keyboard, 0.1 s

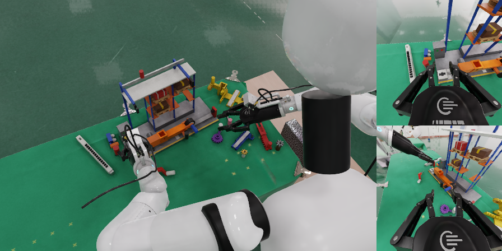R 121 1044 744, -90 44 2, 1 -4 100, 52. L -222 1101 683, -31 58 75, 93 1 38, 45. Camera 1196, 0 82 57, 100 0 0

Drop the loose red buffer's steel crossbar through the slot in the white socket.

L> a12 f1 s1 k2 e1 l1 x1
